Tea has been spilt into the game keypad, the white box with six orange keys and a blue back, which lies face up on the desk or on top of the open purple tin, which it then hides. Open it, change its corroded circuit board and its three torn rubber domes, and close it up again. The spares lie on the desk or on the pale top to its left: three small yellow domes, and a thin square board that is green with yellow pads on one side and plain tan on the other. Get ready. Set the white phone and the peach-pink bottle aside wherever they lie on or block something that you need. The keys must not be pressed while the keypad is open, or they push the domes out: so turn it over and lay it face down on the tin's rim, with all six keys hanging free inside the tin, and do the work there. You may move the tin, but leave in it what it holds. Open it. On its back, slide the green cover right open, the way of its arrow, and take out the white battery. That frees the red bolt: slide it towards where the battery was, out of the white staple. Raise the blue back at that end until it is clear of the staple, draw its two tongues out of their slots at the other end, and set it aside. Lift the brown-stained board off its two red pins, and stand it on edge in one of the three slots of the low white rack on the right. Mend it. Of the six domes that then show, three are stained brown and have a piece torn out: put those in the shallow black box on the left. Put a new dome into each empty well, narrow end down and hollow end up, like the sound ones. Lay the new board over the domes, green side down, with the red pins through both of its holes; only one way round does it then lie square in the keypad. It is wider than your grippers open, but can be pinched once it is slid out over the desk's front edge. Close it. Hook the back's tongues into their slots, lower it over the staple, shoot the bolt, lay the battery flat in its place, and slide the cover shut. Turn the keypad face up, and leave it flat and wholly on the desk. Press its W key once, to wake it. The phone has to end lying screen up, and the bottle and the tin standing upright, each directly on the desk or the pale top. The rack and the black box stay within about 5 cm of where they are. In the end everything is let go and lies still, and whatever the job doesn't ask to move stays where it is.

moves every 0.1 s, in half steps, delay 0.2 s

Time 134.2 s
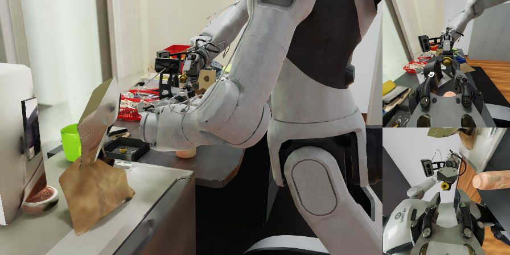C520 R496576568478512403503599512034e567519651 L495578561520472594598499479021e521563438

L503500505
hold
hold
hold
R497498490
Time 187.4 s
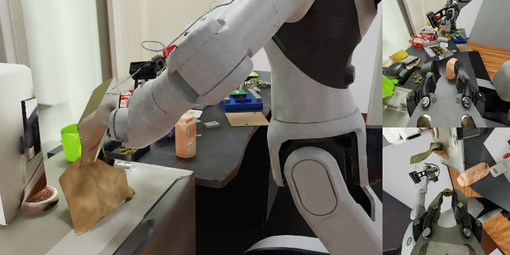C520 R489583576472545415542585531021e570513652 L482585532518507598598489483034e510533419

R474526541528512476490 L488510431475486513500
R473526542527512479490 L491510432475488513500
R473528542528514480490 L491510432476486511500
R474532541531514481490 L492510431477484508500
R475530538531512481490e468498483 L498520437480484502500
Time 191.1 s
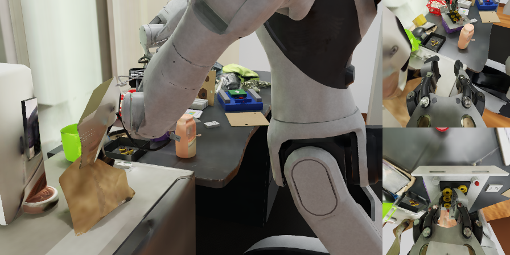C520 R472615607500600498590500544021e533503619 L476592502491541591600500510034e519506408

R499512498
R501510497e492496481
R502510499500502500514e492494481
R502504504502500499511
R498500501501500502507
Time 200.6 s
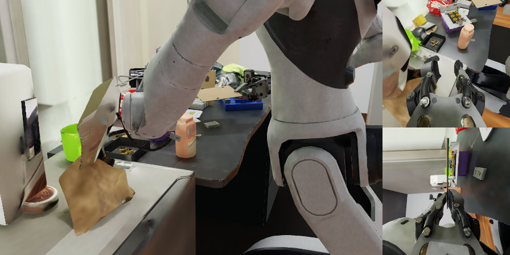C520 R538603619404508474508600501003e652556597 L476592502491541591600500510034e519506408

R432484475500492504498
R431488474500490504498
R429490475500490504498
R432496475500492504498
R432502475500492504498
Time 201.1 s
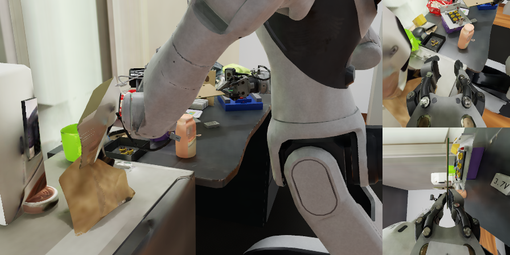C520 R519600612406505466505600501003e642564601 L476592502491541591600500510034e519506408

R432508475497492504498
R438506479497494504498
R460504485
R469512489501496502498
R472520490501494502498
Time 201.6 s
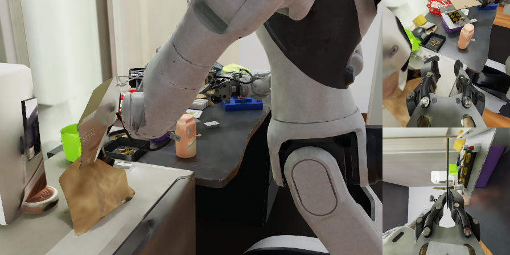C520 R505601607408502460502600500003e631572604 L476592502491541591600500510034e519506408

R475516491
R478514494498496501498
R483512493
R486508496501498502498
R488508495
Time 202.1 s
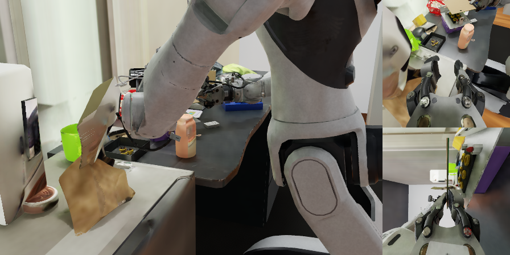C520 R499605605410501457501600500003e624575605 L476592502491541591600500510034e519506408

R489508497500498500498
R489508497
R489508497498498501498
R493506495
R496502497
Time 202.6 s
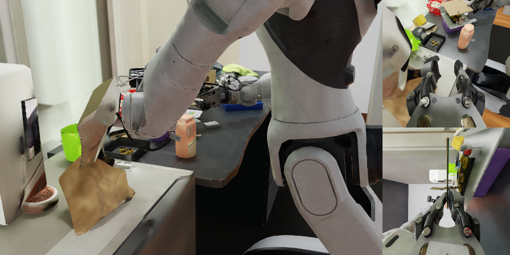C520 R496606604410500455500600500003e621576605 L476592502491541591600500510034e519506408

hold
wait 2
R501510497
R503516496501498502498
R501522497
R500520500
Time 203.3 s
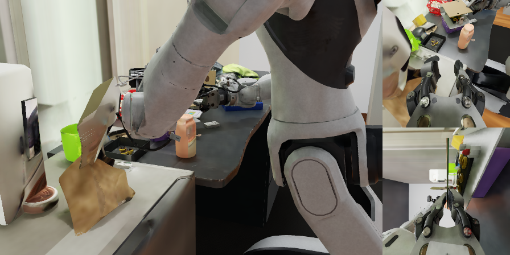C520 R496608603411499455499600500003e619577605 L476592502491541591600500510034e519506408

R500518500
R500516500
R500514500
R500508500
R499506498
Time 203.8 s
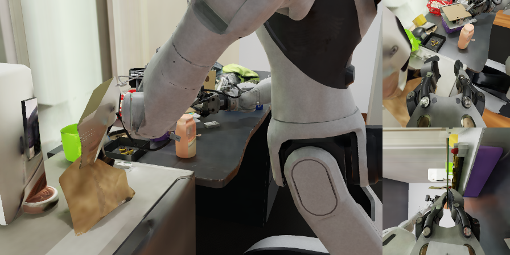C520 R496613603411499454499600500003e617578605 L476592502491541591600500510034e519506408

R499506498
R500508500
R500508500
R499506498502500499514
R499502498500500500507
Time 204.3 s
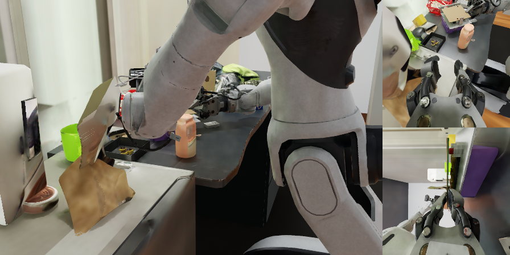C520 R496614603411499454499600500003e616578605 L476592502491541591600500510034e519506408

hold
hold
hold
hold
hold
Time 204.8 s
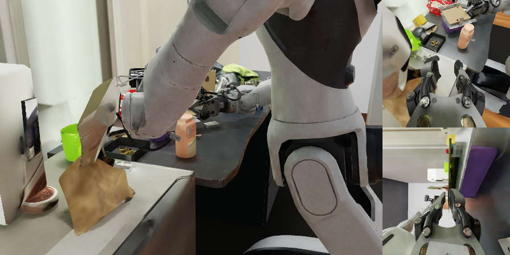C520 R496614603411499454499600500009e616578605 L476592502491541591600500510034e519506408

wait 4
R506502503
R512502505
R515504508
R515502510
R517500511
R522498511
R525500512
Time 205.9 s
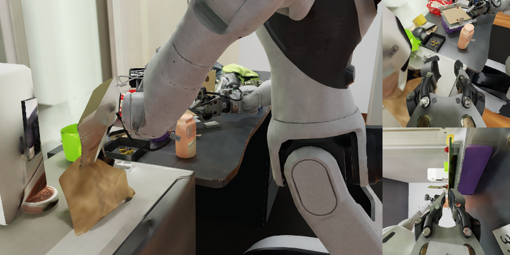C520 R499615604411499454499600500009e618577605 L476592502491541591600500510034e519506408

R523500513
R531496529505506484500
R540490544509512470500
R548488551511512469528
R551494552510510472528
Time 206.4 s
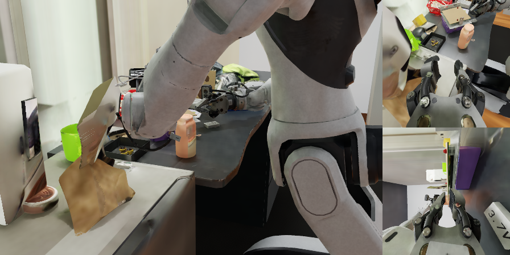C520 R505614610410507457507600501009e625574607 L476592502491541591600500510034e519506408

R550498555510508472517
R548498556510508472500
R547498557508508473500e533466511
R547500557508508473500e529470512
R546500559509508475500
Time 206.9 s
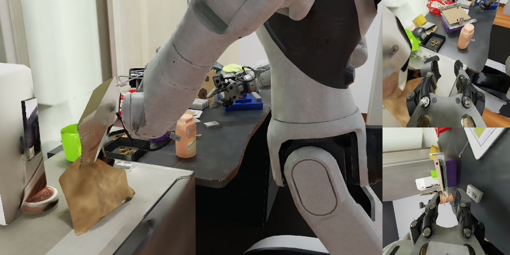C520 R518614625413537468537593507036e639563612 L476592502491541591600500510034e519506408

R546498559508508473500
R546500559506506474500
R545500558506506474500
R545502558508506473500
R545500558508504473500
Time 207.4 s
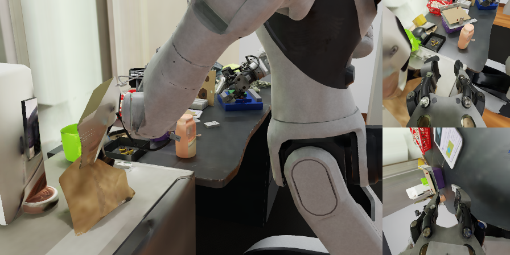C520 R530615640423559476559580508036e644554617 L476592502491541591600500510034e519506408

R545502558506504474500
R546502559506504474500
R546504559507504471500
R545504562507504471500
R546504559507504471500
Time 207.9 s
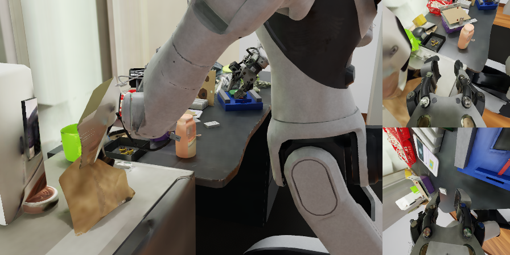C520 R542615654440578482578562509036e644546625 L476592502491541591600500510034e519506408

R547504561507504471500
R546504559507502471500e485450544
R547506561509502470500e482448546
R548508560509500470500
R547508557509500470500
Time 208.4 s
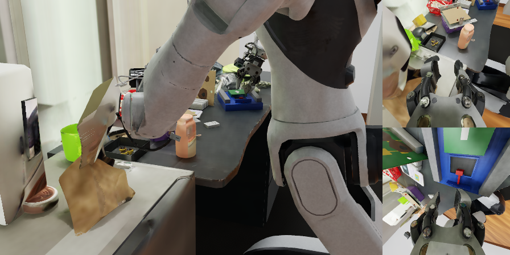C520 R552616668459590488590542509036e642538634 L476592502491541591600500510034e519506408

R528504535506502481500
R522504529505500484500
R527506533505500479500
R525506534506500481500e472464529
R520504524504500486500e479470520
